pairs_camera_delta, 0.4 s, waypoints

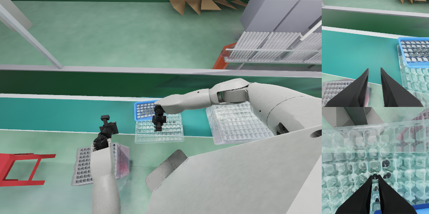R -13 152 897, -1 72 69, -100 -3 2, 14. L -332 112 792, -9 -39 92, 99 -12 5, 29. Base. Head -38 63. Camera 900, -1 -45 -89

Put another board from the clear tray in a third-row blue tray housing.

R: position x=+0 y=+0 z=+1 rotation rx=+0.2 ry=+0.9 rz=+1.7 grip=-1 | L: position x=-1 y=+0 z=+0 rotation rx=+0.2 ry=+0.1 rz=-0.6 grip=+1 | base forward=+0 left=+0 turn_left=-0.1 | head pan=+0.0 tilt=+0.1
